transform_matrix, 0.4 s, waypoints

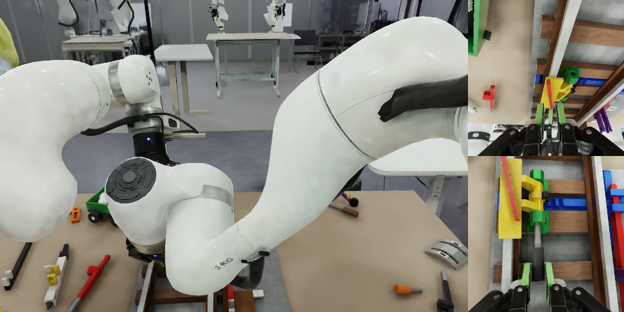R 456 112 43, 51 2 -86, 6 -100 1, 16. L 593 162 105, -47 -15 -87, 26 -96 2, 15. Camera -108 -34 557, 90 1 -43, 1 -100 -1
right matrix: 0.855 0.062 0.514 0.456 0.058 -0.998 0.024 0.112 0.515 0.010 -0.857 0.043; gripper: 0.016
left matrix: 0.846 0.262 -0.465 0.593 0.218 -0.965 -0.147 0.162 -0.487 0.023 -0.873 0.105; gripper: 0.015

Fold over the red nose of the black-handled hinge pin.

right matrix: 0.855 0.062 0.515 0.456 0.058 -0.998 0.024 0.112 0.515 0.010 -0.857 0.043; gripper: 0.000
left matrix: 0.946 0.033 -0.321 0.605 0.004 -0.996 -0.092 0.150 -0.323 0.086 -0.943 0.101; gripper: 0.000
